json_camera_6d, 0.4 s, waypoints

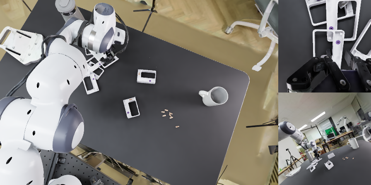R -178 -204 1001, -15 30 94, -64 -76 14, 38. Camera 964, 0 -20 -98
{"arm": {"position": [-0.178, -0.204, 1.001], "rotation": [-0.755, 0.581, -0.304, -0.639, -0.755, 0.144], "gripper": 0.038}}

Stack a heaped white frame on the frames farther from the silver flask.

{"arm": {"position": [-0.177, -0.203, 1.000], "rotation": [-0.755, 0.581, -0.305, -0.640, -0.755, 0.146], "gripper": 0.000}}
